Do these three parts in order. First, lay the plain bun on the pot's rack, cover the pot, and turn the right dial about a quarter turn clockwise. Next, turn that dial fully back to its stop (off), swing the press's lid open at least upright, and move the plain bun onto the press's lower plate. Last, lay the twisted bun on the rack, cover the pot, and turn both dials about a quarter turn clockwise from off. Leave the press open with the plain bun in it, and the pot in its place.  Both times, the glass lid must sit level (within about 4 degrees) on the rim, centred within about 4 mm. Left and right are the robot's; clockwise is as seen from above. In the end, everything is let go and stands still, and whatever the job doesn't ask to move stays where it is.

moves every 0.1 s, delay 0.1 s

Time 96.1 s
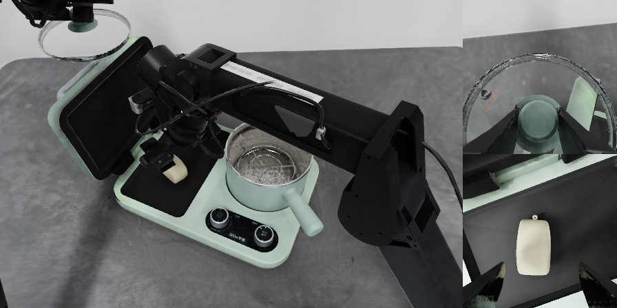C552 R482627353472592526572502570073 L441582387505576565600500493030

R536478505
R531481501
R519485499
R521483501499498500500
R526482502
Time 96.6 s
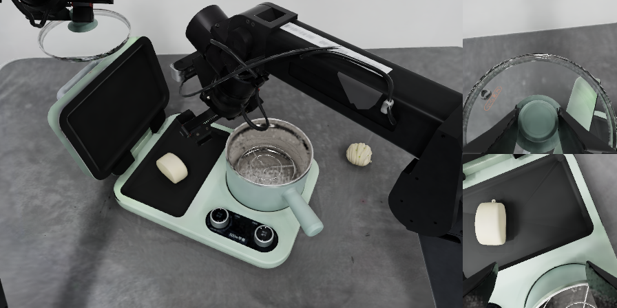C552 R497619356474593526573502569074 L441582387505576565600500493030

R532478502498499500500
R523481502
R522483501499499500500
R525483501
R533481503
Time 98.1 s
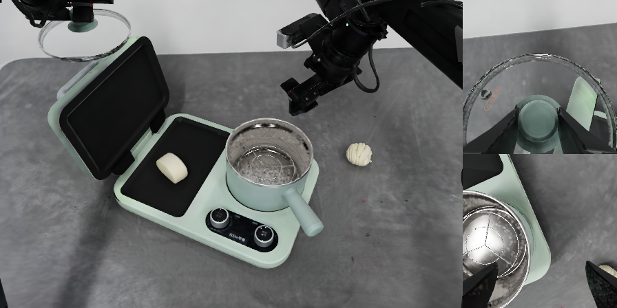C552 R541612364480596520575502566074 L441582387505576565600500493030

R520513503
R527517505500499500500
R519510504
R517510504
R521514504
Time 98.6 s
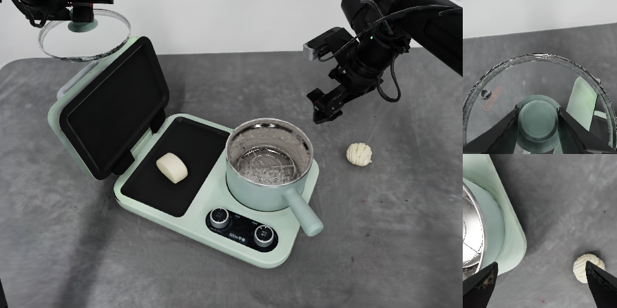C552 R551620366481596519574501567074 L441582387505576565600500493030

R527518505501499501500
R518511504
R516510504501498501500
R520515505
R525519504500499501500
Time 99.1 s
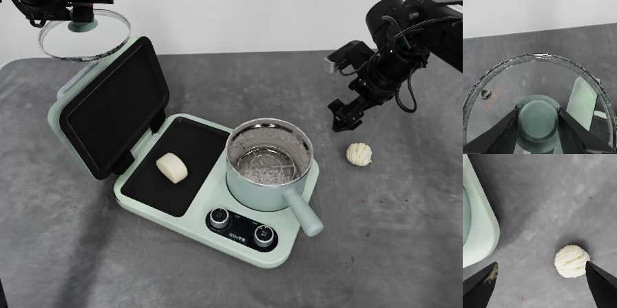C552 R563628368483597519575501566074 L441582387505576565600500493030

R518515504
R512512503
R511510503500499502500
R511510503
R509508502
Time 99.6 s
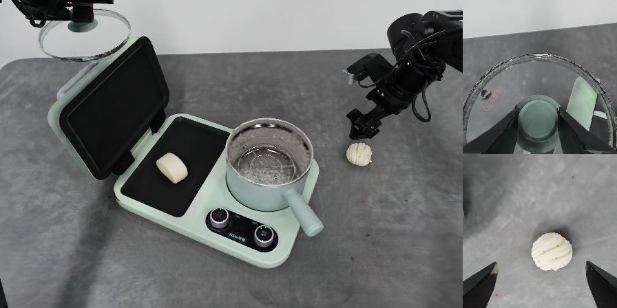C552 R573635369484597517575501566074 L441582387505576565600500493030

R505506502
R503505501
R502504501500498501500
R502504501
R503504501
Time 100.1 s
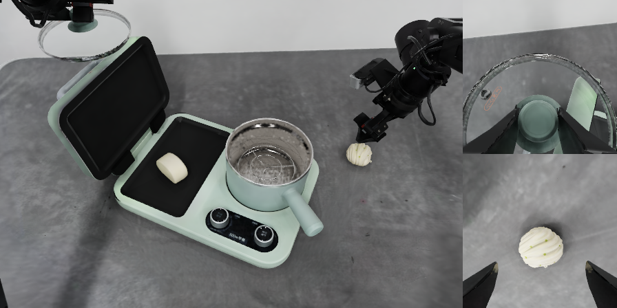C552 R576638370484597517575501566074 L441582387505576565600500493030

R504503501
R502502501
hold
R497500500
R497499499
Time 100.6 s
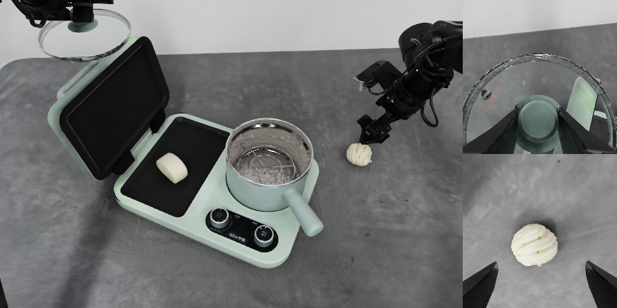C552 R578639371484597517575500567074 L441582387505576565600500493030

R497499499
R497499500
R498498500
hold
hold
hold
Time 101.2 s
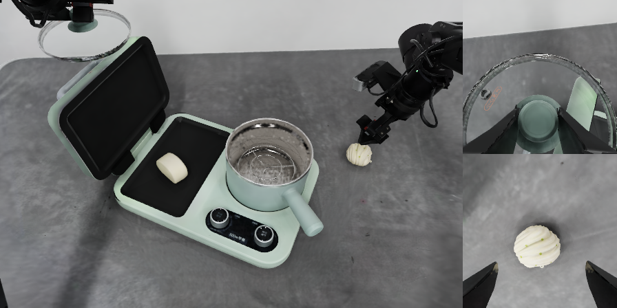C552 R577639370483597517574501567074 L441582387505576565600500493030

R498514499
R497529497
R497529497
R497528503
R496530506
R496528505
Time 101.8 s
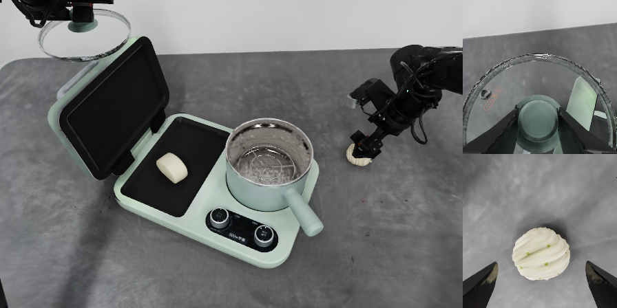C552 R576652370483597517574501568074 L441582387505576565600500493030

R497522503
R499511503500501500468
R500506501500501500468
R500503500499501500482
R500503499499501500494
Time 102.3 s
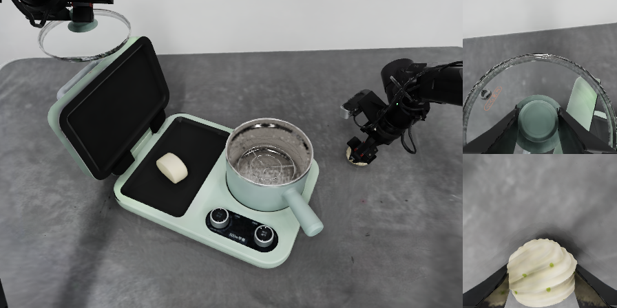C552 R576657371482597518574501568049 L441582387505576565600500493030

R500503499499501500494
R500502499499501500494
R501490498499501500504
R502478497
R503466496
R504459497
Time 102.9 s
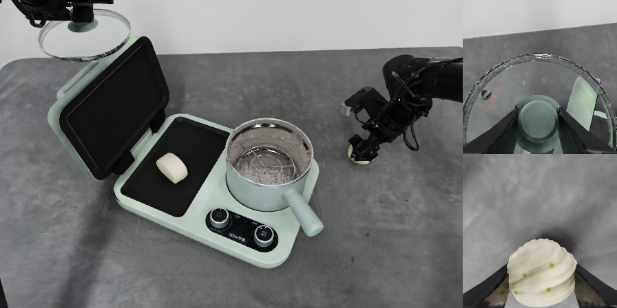C552 R576651370482597517574502567049 L441582387505576565600500493030

R502456497
R501454497
R500470497
R500488496
R501499496
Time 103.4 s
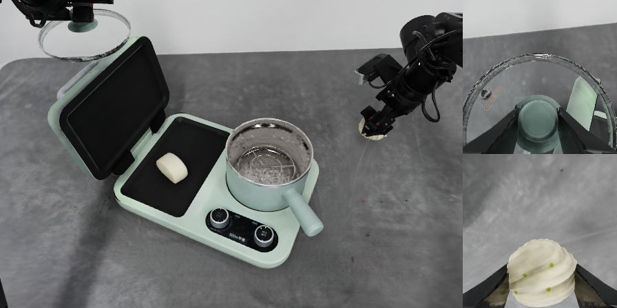C552 R576635370482597517575502566049 L441582387505576565600500493030

hold
hold
hold
R485481495500501499500
R470463490499502498500
R458455488498503498500
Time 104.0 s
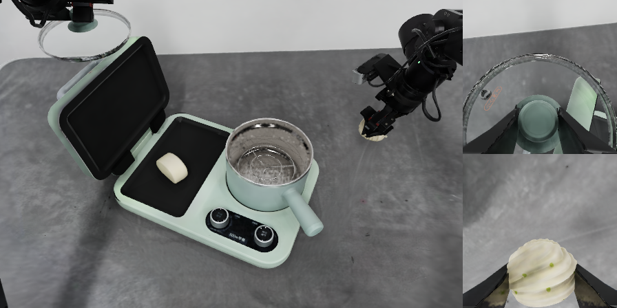C552 R571629368484597516575501567049 L441582387505576565600500493030

R457458485497505498500
R463475484496506497500
R466485485496505498500
R469490487497505498500
R479493493498504498500
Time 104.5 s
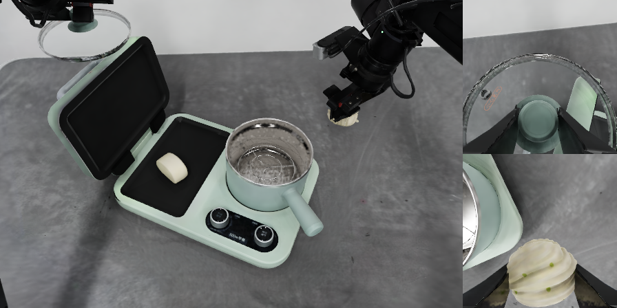C552 R552615361487598514577502564049 L441582387505576565600500493030

R478498493498504498500
R473500492498504498500
R465499489498503498500
R476499493499503498500
R477501493499504498500
